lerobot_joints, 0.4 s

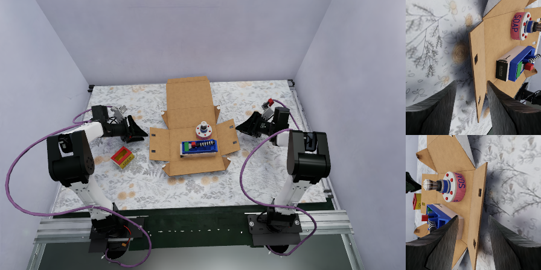R joints -7 106 49 20 -50 31, 406 -213 73, 61 69 -39, 15 -58 -80, 39. L joints 10 110 65 -20 51 -12, 388 238 59, 41 -72 -57, -3 -63 78, 39. Camera -144 -28 913, 53 -1 -85, -3 -100 -1
{"right_j1.pos": -7.3, "right_j2.pos": 105.7, "right_j3.pos": 48.5, "right_j4.pos": 19.9, "right_j5.pos": -50.0, "right_j6.pos": 30.5, "right_grip.pos": 43, "left_j1.pos": 10.4, "left_j2.pos": 109.6, "left_j3.pos": 65.2, "left_j4.pos": -20.5, "left_j5.pos": 51.0, "left_j6.pos": -11.7, "left_grip.pos": 43}

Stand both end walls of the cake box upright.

{"right_j1.pos": -8.5, "right_j2.pos": 106.7, "right_j3.pos": 47.5, "right_j4.pos": 21.9, "right_j5.pos": -47.7, "right_j6.pos": 30.4, "right_grip.pos": 44, "left_j1.pos": 11.4, "left_j2.pos": 111.2, "left_j3.pos": 66.4, "left_j4.pos": -22.8, "left_j5.pos": 52.6, "left_j6.pos": -10.7, "left_grip.pos": 44}
